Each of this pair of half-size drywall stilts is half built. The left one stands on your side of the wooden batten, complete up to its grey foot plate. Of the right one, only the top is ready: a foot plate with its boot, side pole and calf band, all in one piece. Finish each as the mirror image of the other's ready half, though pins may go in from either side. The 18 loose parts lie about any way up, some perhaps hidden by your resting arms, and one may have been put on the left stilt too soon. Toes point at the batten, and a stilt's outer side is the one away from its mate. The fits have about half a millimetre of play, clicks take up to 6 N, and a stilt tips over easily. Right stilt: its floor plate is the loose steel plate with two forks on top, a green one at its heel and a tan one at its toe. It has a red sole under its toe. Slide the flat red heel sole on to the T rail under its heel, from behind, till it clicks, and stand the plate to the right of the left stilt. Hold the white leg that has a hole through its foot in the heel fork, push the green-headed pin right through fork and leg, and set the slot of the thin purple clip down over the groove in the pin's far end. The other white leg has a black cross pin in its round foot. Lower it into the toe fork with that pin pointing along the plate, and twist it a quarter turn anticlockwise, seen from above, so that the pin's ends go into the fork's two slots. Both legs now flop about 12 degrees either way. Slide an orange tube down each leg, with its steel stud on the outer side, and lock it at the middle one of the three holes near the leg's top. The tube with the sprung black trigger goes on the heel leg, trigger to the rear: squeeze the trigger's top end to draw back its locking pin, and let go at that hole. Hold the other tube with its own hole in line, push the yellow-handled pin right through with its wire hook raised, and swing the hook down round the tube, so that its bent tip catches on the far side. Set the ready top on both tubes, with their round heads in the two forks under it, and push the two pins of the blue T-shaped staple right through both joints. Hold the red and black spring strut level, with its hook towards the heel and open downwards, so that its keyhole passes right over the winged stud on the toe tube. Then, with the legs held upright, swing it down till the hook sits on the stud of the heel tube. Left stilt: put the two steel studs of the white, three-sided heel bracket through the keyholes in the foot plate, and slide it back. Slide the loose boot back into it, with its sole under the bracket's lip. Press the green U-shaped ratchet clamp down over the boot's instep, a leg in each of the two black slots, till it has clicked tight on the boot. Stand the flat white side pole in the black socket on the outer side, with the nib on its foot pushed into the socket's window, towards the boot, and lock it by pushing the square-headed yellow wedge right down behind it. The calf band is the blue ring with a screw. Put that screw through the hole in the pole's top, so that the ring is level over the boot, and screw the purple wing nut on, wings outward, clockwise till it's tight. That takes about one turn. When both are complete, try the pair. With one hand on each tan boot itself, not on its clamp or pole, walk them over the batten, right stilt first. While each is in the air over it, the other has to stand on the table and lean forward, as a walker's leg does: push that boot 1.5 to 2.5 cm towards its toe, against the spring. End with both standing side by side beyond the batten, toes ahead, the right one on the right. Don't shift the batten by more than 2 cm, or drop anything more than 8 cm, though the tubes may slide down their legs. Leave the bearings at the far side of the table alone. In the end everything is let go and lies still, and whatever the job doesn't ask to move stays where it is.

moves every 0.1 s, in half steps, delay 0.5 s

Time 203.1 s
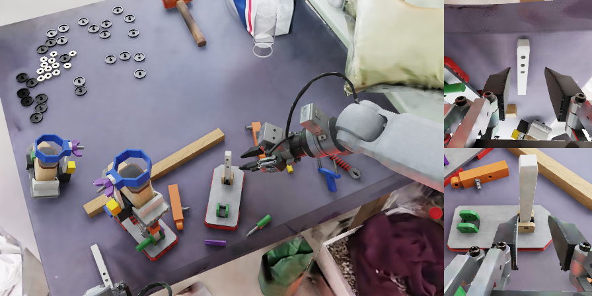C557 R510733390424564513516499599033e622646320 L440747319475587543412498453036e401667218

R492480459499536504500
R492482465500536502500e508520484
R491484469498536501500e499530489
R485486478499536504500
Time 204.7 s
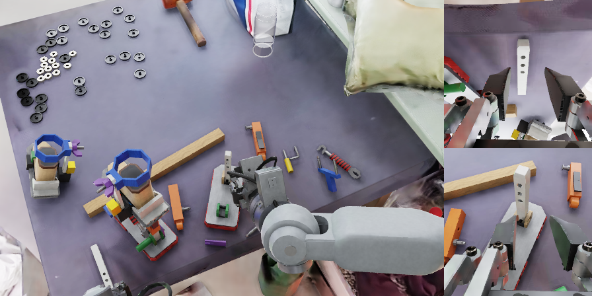C557 R508726379478563574596502527035e614666314 L440747319475587543412498453036e401667218

R497502514500516500500
R488502514501518502500
R488502514501518502500
R493502513500516500500
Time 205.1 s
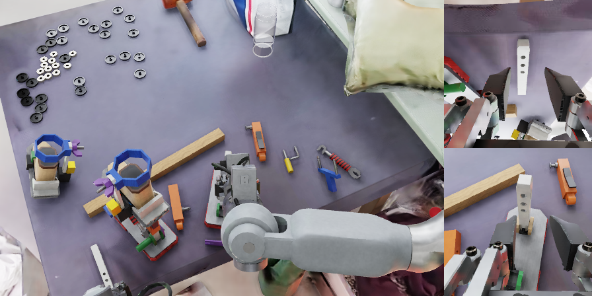C557 R504728382493564577600502507035e600676315 L440747319475587543412498453036e401667218

R498498510500508500500e477516492
R500496506e492512490
hold
hold
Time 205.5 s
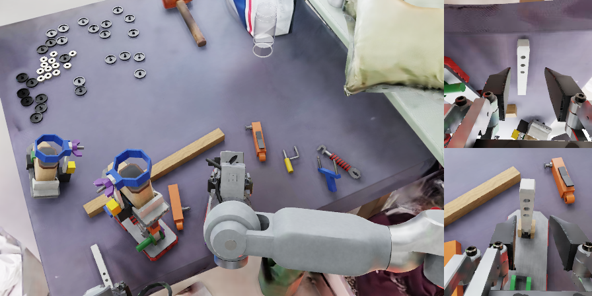C557 R503728384501564577600503497035e593679315 L440747319475587543412498453036e401667218

hold
hold
hold
hold
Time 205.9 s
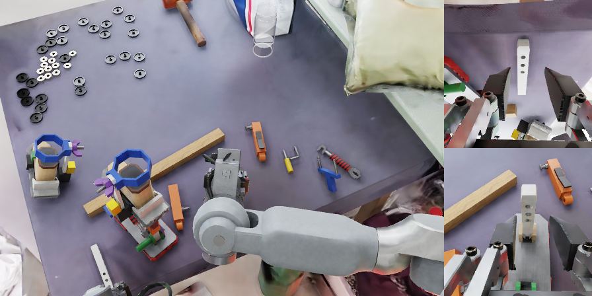C557 R503728386505563577600503491035e588681314 L440747319475587543412498453036e401667218

R498508510499502498500
R496514517
R497514522499502496500
R500510516
R501508513
R501510513e494510492
R503510513e492512490
R503512511
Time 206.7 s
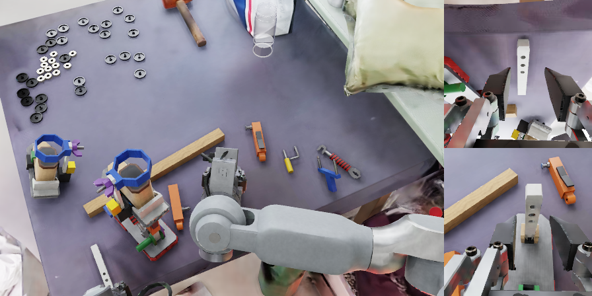C557 R502730388506564577600501491035e586681314 L440747319475587543412498453036e401667218

R503510511
R502506507
R501502504500502500472
R500500502500502500472
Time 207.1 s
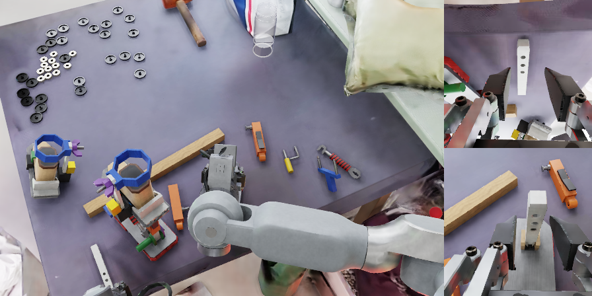C557 R501732391507564577600500491035e585682314 L440747319475587543412498453036e401667218

R500498502500500500480
R500498502500500500492
R500498502500500500492
R501498502502500500492
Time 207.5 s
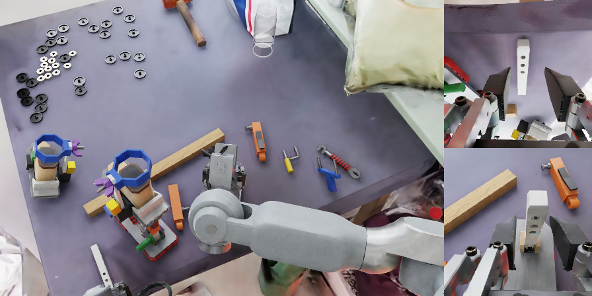C557 R502734392507564576600500490031e585683313 L440747319475587543412498453036e401667218

hold
hold
hold
hold
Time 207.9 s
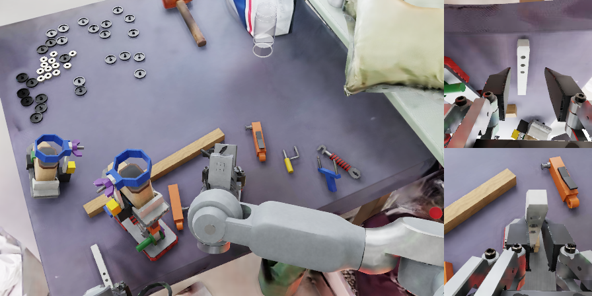C557 R502734392508564576599500490015e584683313 L440747319475587543412498453036e401667218

R498496500498484500490
R498494501496468499490
R500492500498462500490
R500496498500462500490
R499500496500462500490
R499500496500462498490e566472494
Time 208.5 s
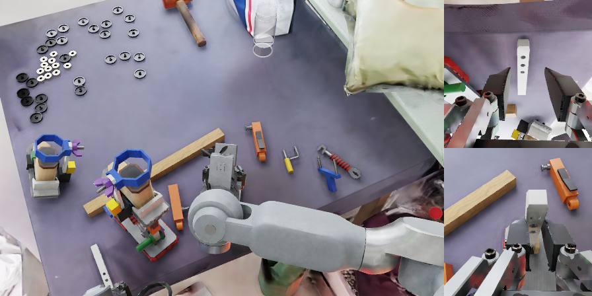C557 R502734392506564577600500492015e586682313 L440747319475587543412498453036e401667218

R499500496500462498490e562470493
R501500496500462500490
R502496500500462500490
R502496500500462500490
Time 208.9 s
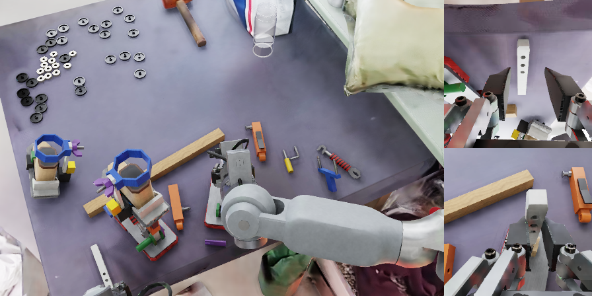C557 R501733393486565575598500519015e600676314 L440747319475587543412498453036e401667218

R503496503500462500490
R503498503500464498490
R505498505500464498490
R503498505500464500490
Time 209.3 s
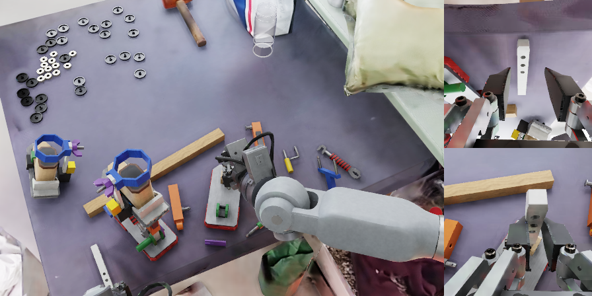C557 R501733392465565568589500546015e612669313 L440747319475587543412498453036e401667218

R504498507500464500490
R504498507502464500490
R504498507502464500490
R506498508500464498490
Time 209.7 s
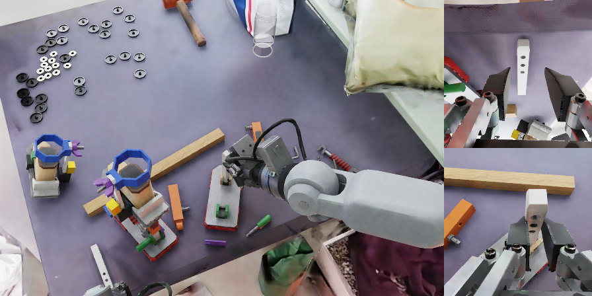C557 R500733391447565555572500569015e620660314 L440747319475587543412498453036e401667218

R506498510500464498490
R503498511500464500490
R503498511502464500490
R503500511502464500490
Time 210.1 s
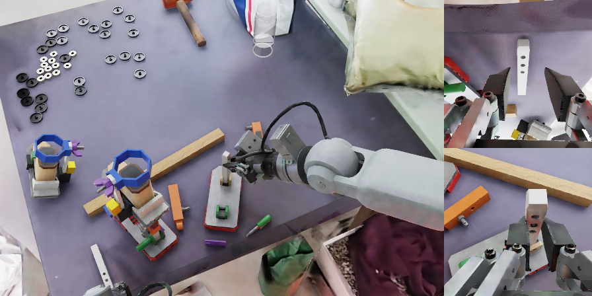C557 R500733390434565538550500587015e622654316 L440747319475587543412498453036e401667218

R501500511500480500490
R501500513
R500498508
R500496508
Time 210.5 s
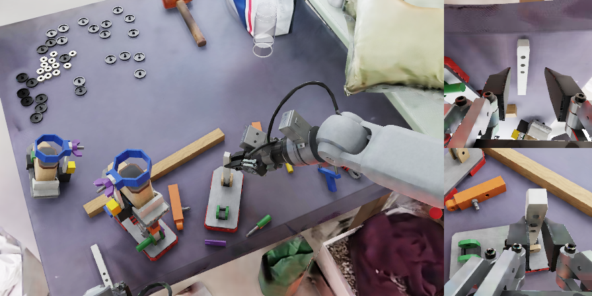C557 R501733389426565518523499597015e620651320 L440747319475587543412498453036e401667218

R500496506
R500496506
R500496506
R500496506
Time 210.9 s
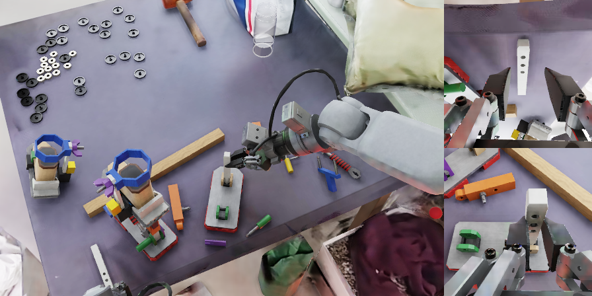C557 R501733389424565508511500599015e615651323 L440747319475587543412498453036e401667218

R500498506
R500498506
R500496506
R500496506
R500498506
R500498506
R500496506
R500496506
R500496506
R500496506
R500498506
R501498504
R499498504
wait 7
R500502506491502502490 L500502498509500506500
R499506510481502501490 L501504496518500511500
R501508513477500502490 L512510486518502509500
R501508513477500502490 L507508487520502509500
R500506506487500501514 L506504491511500505500
R500504502496500501512 L506506491
R501504496498500500510
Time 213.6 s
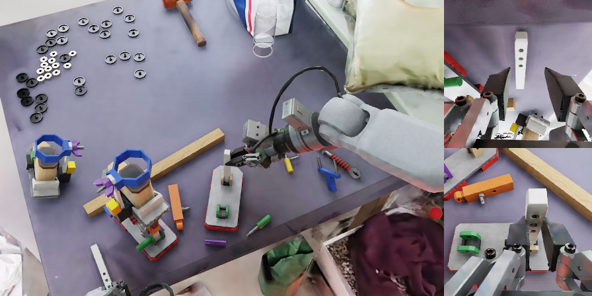C557 R501733391424565506512504599015e614651324 L439746320472583548412498453036e401667217

R500504492
R498502491
R498502491
R500502492
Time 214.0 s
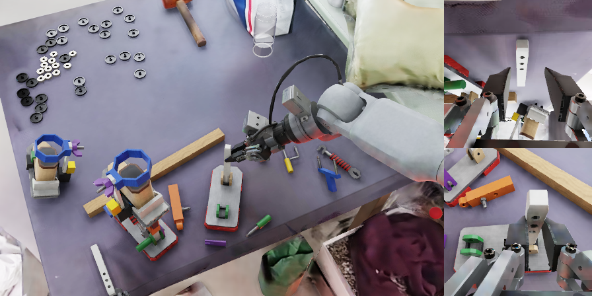C557 R501734393423564499512515598020e608652326 L440748318468577556412498453036e402669213

R521484491
R543466492
R551472470504488501509
R541486442510478502509
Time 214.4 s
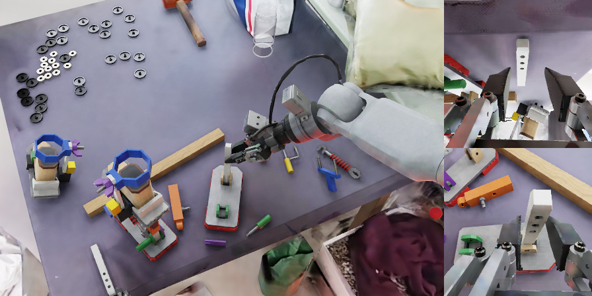C557 R501734394423564500512515598026e609652326 L440748318468577556412498453036e402669213

R527500441508480502506
R528510437506478500500
R531510427510474501500
R532510430508476500500e533500475
R533514428508472500500e529502476
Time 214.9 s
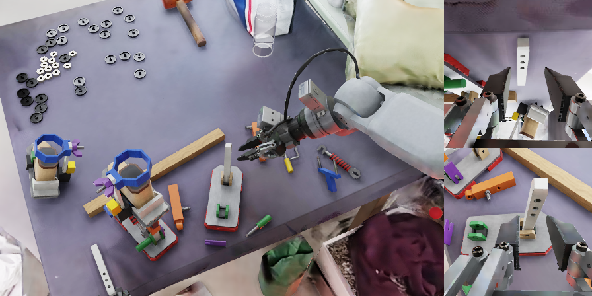C557 R509728392423564498508512599031e615649324 L440748318468577556412498453036e402669213

R530510429512470503500
R526510447508478502500
R525518451508476500500
R528528447514468502500
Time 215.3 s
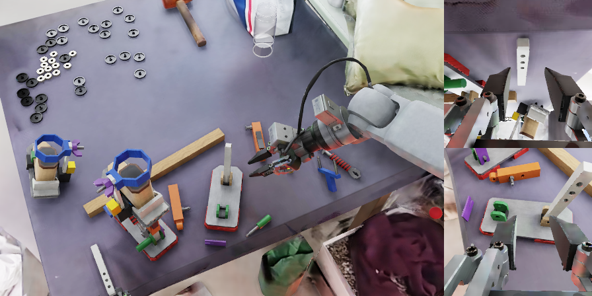C557 R516729381423564492493504600034e622646320 L440748318468577556412498453036e402669213

R530538456515464500500
R526546470515464500500
R516544487514468502500
R514542495510474501500
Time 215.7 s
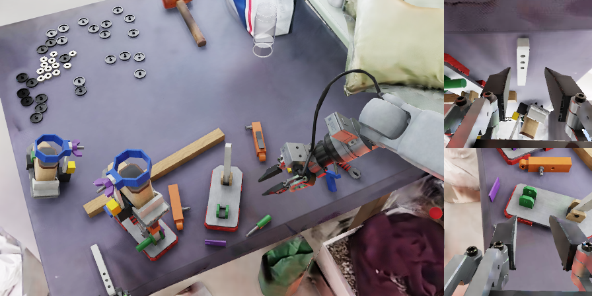C557 R521730371425564484476496597034e626646317 L440748318468577556412498453036e402669213

R511536499509480498500
R507522498504488499500
R505518495502490499500
R507520496504488499500
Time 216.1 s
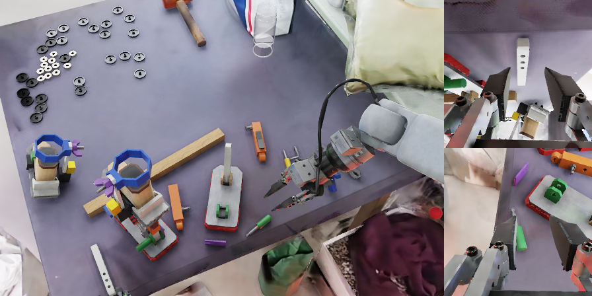C557 R526737364429565474453484587034e624647318 L440748318468577556412498453036e402669213

R506520493504486499500e485520500
R508520494504488499500e486520498
R503516497504490501500
R505518495504490499500
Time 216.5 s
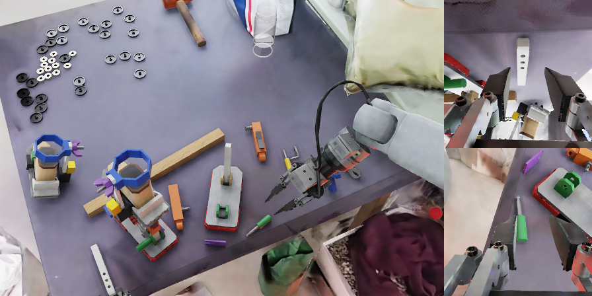C557 R527742365432567469443478579034e619650320 L440748318468577556412498453036e402669213

R505516495502492499500
R503508495
R503506495
R502504492
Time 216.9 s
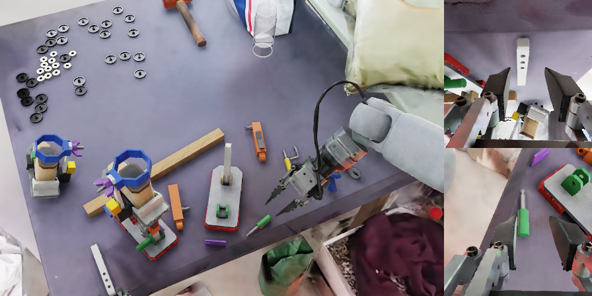C557 R528745365435568467437475573034e617653321 L440748318468577556412498453036e402669213

R502504492
R502504490
R502504490
R502504490
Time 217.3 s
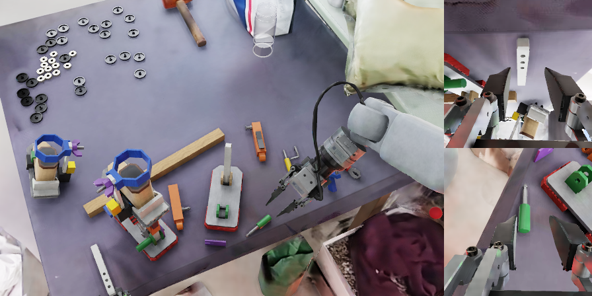C557 R528747366436569466434473571034e615654322 L440748318468577556412498453036e402669213

R502504490
R502504492
R502504492
R502504492
R502504490
R502504490
R504506493
R504506493
R504504493
R502504490
R502504490
R502504490
R502504490
R502504492
R503506495
R503504497
R503504497
R501504496
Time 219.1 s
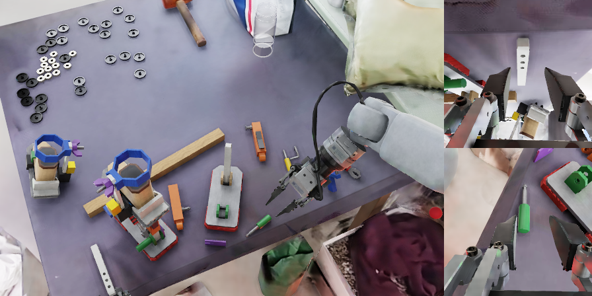C557 R528747366436569466434473570034e615654322 L440748318468577556412498453036e402669213

R501504496
R501502494 L501518504500502498500
R501502494 L504534509
R501502496 L499532506
R502504499 L497528505500500500500
R502504499 L492524508
R503502497 L492524506
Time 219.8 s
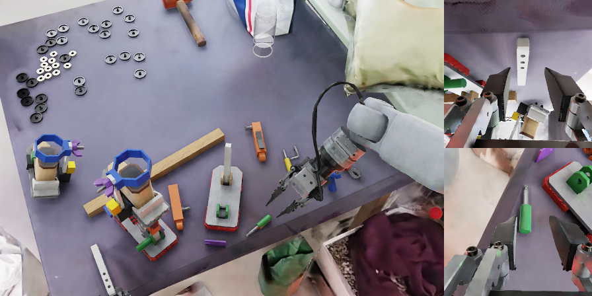C557 R528747365436569466434474570034e615654322 L441748319469576556412499453036e402670213

R501502496 L495516505
R501502496 L495514505
R501502496 L495516505
R501502496 L492516506
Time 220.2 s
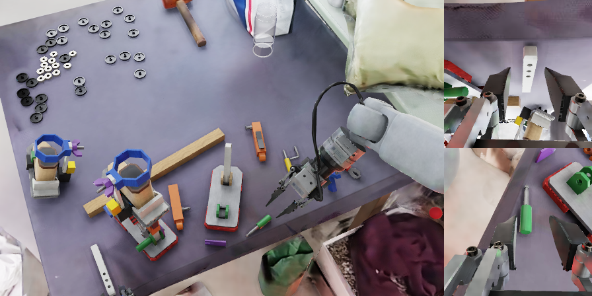C557 R528747365436569465434474570034e615654322 L441753321470576557411500454036e403671214

R501502496 L492516506
R501502496 L495514505
R501502496 L498508501500500500470
L498504500500500500470
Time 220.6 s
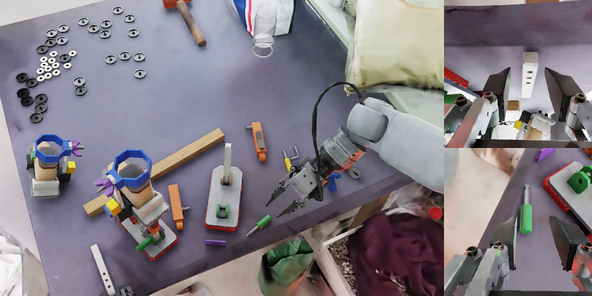C557 R528747365436569465434474570034e615654322 L440755322470576557411500454036e404672215

L497504497500500500480
L497504497500500500492
L497504497500500500492
L497504497498500500492
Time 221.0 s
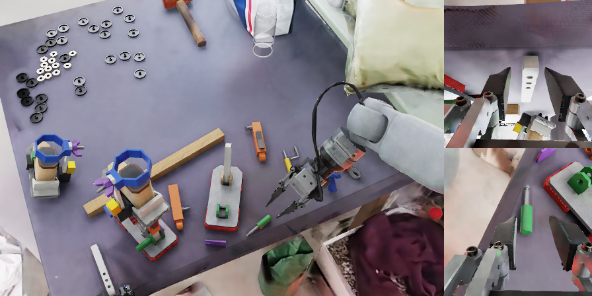C557 R528747365436569465434474570034e615654322 L439757324470576557411500454031e404673216

L497504497
L497504497
L497504495
L497504495
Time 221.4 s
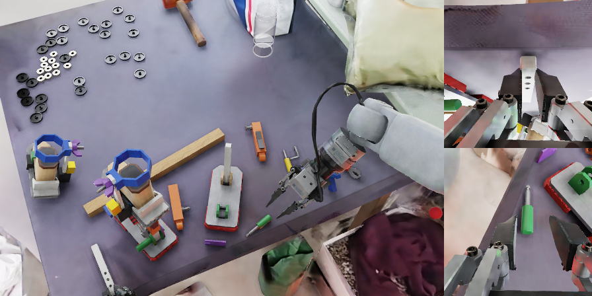C557 R528747365436569465434474570034e615654322 L439757324470576558411500454015e404673216

L497504497
L497504497
L497504497
L497504497
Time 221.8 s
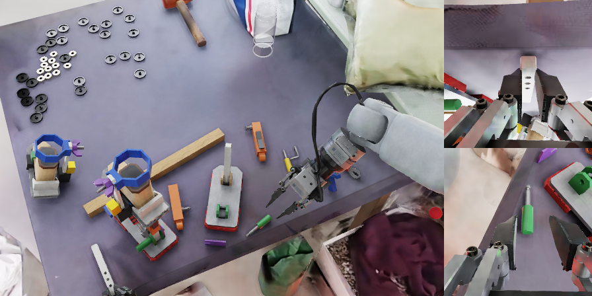C557 R528747365436569465434474570034e615654321 L439757324470576557411501454015e404672216

L497504497
L499504498
L499502498
L499502498
L499502498
L499502498
L499502498
L499502498
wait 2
R493514496503504497500 L499478498
R489526493508506494500 L499460498
R485526486508506494500 L505448505
R490512491 L510462511
R488510491 L506482508
R485516494502502499500 L503492505
R484518492 L503492505
R485510492 L505492505
R488508497e495516495 L505492505
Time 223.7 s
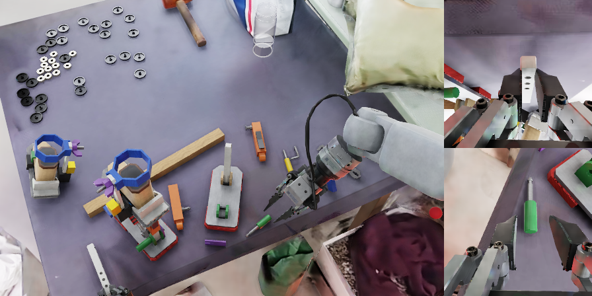C557 R527752364438573471435474572034e617654320 L438752323470577556412499453015e403671215

R488510497e493518494 L503494505
R486510498 L501496504
R487508501 L501496502
R489506501
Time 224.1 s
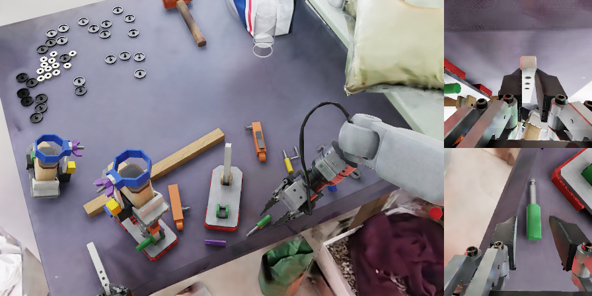C557 R525755363439574472436474572034e617655320 L438751323470577556412500453015e402670215

R491502502500502500467
R495500503500502500467
R496498501502500500477
R496498501501500502487
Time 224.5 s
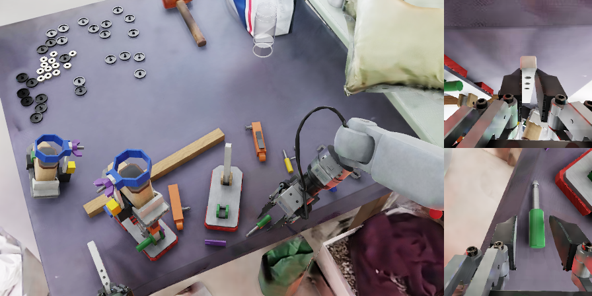C557 R523757361439574472435474572034e616658319 L439751323470577557411500454015e402670215

R496498501500500502487
R498498501500500500487
R497498503
R497498503
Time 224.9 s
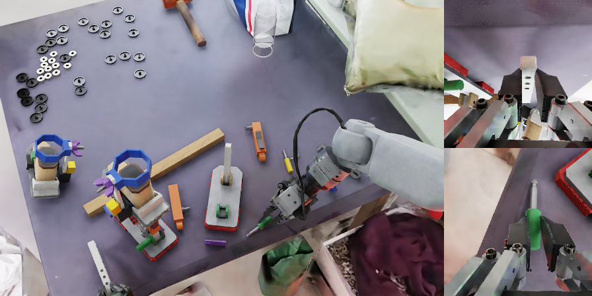C557 R523758361439574472436474572015e615658319 L439751323470577557411500454015e402670215

R497498503
R497498503
R497498503
R497498503
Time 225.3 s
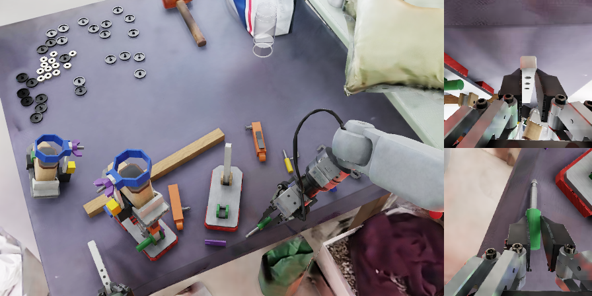C557 R522758361439574472436474572015e616658319 L439751323470577557411500454015e402670215

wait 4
R500472500500502502490 L511484497502496486490
R500446500501504502490 L523466491502492469490
R494444507507516504490 L525454490501492463490
R488456505509526506490 L525454490501494463490
R489472493508530508490 L527454490501492463490
R489478493508530508490 L526456488501492463490
R490484491508530508490 L528456488503492464490
R489490495508530508490 L524458487501492463490
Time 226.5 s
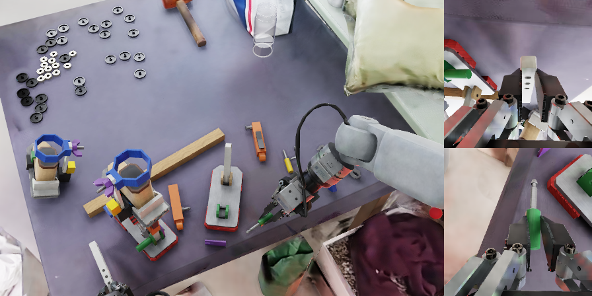C557 R522752363437574476439473574015e619655318 L442746322479580556414513450015e401668212

R489500493508530508490 L528456488501492463490
R489506493508532508490 L523456489501492465490
R492516492509532506490 L526458488501494463490
R491522494509530506490 L524458487501494463490
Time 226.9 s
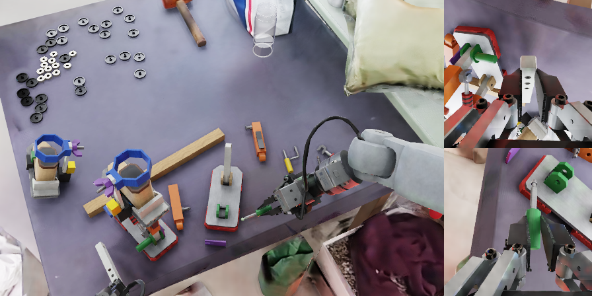C557 R521746365431572496459464584015e630651312 L447737320499583556424536446015e398662204

R491526494508530508490e504530476 L522460485501492465490
R491528494508532508490e500538475 L526458488501492463490
R492518490503518505490 L526458486501492463490
R494506490 L522458487501492465490
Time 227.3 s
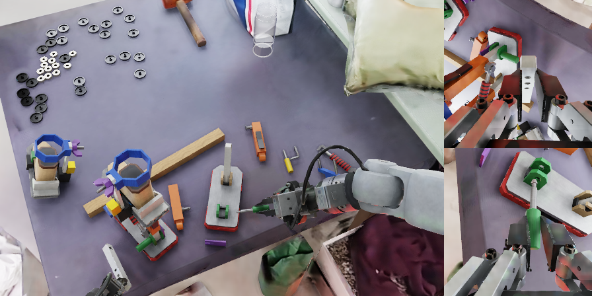C557 R519746367429567519482456588015e635650306 L453728318518580557440555442015e396656197

L524460486499492463490
L526460488499492463490
L524460487501492465490
L522460487501492465490
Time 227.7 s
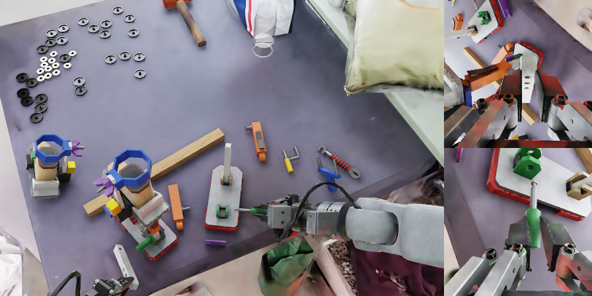C557 R518751367432562539503450587015e636654302 L458718316535572560461569439015e395651189

L523462489499492463490
L525462492499490463490
L525468500499486465490
L528474503496486466490
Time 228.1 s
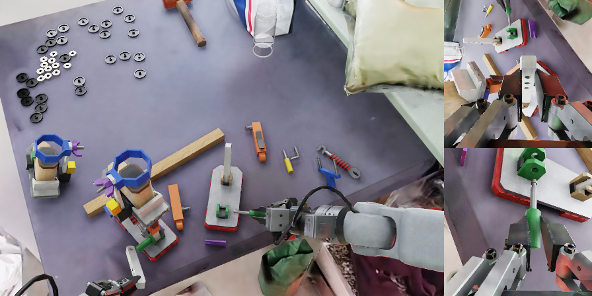C557 R517751366432562539504450587015e636655302 L464709314550560562484577438015e395647184

L532480512494484467490
L530484520491480469490
L534494529489478470490
L534504537488476474490e515562520
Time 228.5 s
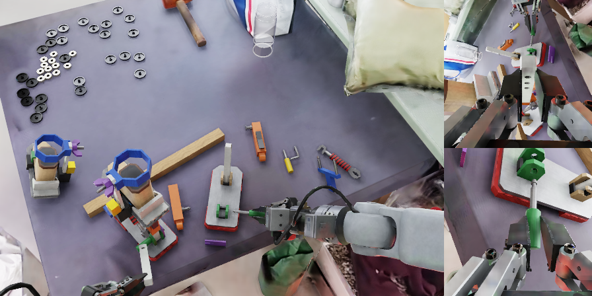C557 R517751366432562539505450587015e636655302 L468701313559546567510578438015e396644180

L536514546485474478490e521578530
L532518553482472481490
L531518557484472483490
L532520560484472483490
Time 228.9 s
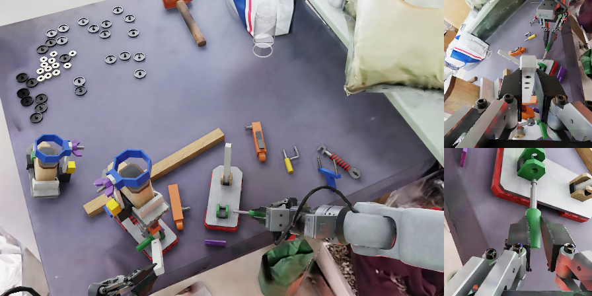C557 R517751366432562539505450587015e636655302 L473697315559536572533571438015e396646180

L533524558482472483490
L528526559481470485490
L526526560481470485490
L530526561482472483490
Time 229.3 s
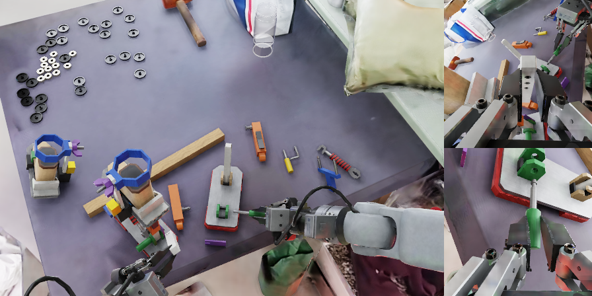C557 R517751366432562539505450587015e636655302 L479700327548537580557555440015e401663188

L525526562482470483490
L524528562481470485490
L526530560481472487490
L519528565482472489490
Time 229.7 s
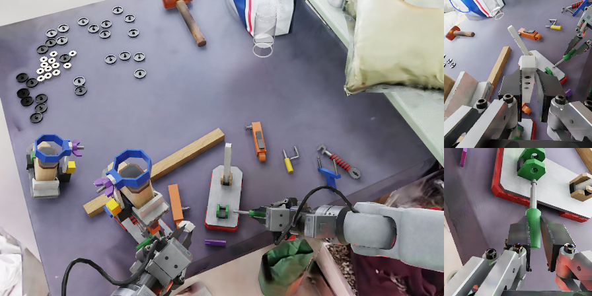C557 R517751366432562539505450587015e636655302 L485705339535543583575540448015e409679202

L515518537489484493490
L509520531491486496490e515490555
L510524535487482493490e526494560
L516516541490482491490
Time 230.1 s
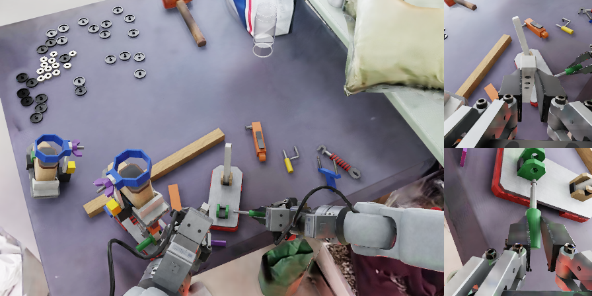C557 R517751366432562539505450587015e636655302 L491710351523551583590523462015e417686221

L504514524493488496490
L502516517493492496490e506484533
L504514517493490496490e500476539
L505508522495490497490
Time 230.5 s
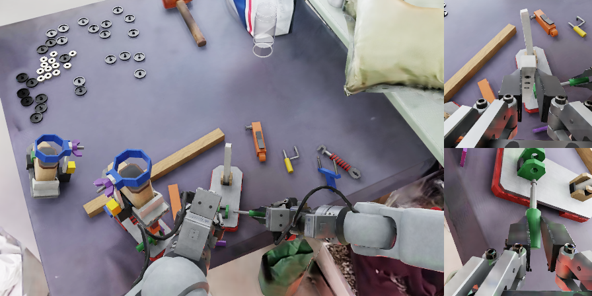C557 R517751366432562539505450587015e636655302 L495713359515557581595514473015e420683237

L508510517495492497490
L500510515497492497490e501480529
L503510513497494497490e494470533
L498508514496494499490
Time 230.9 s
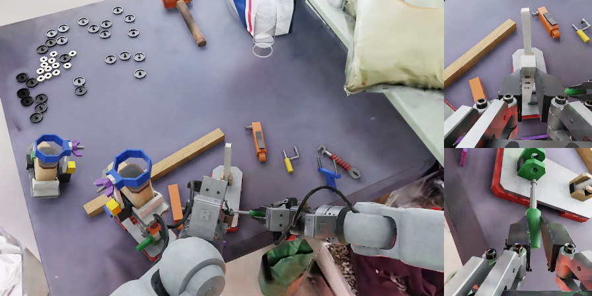C557 R517751366432562539505450587015e636655302 L497716364511561578598508480015e424683245

L503510513495492497490
L504506507497496497490e494472525
L497506503e485470519
L489502503
